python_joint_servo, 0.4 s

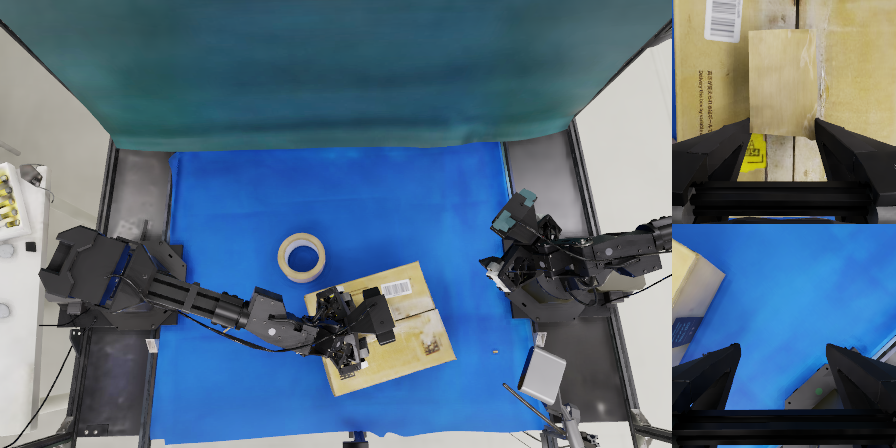R joints 16 -48 49 -21 76 62, 28 -291 201, 28 30 -91, 73 -69 0, 64. L joints -18 16 2 18 49 -44, -109 -25 149, 12 -45 -88, -96 -29 2, 45. Camera -143 20 1006, 27 0 -96, -2 -100 0
right.servo_j([0.273, -0.846, 0.856, -0.362, 1.332, 1.087])
right.gripper.move(0.064)
left.servo_j([-0.319, 0.280, 0.035, 0.315, 0.852, -0.760])
left.gripper.move(0.045)

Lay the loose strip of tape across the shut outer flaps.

right.gripper.move(0.065)
left.servo_j([-0.329, 0.316, 0.058, 0.365, 0.799, -0.806])
left.gripper.move(0.035)
